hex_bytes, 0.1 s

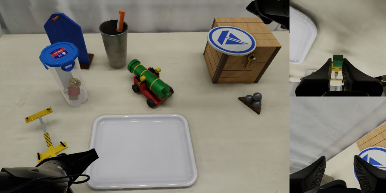R 228 200 446, -22 39 89, 75 65 -11, 51. L -174 421 139, -28 85 44, -84 0 -54, 17. Camera 484, 1 78 63, 100 -2 0

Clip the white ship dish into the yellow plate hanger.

7A98417C17D589A9979BF800800800800800800FFF
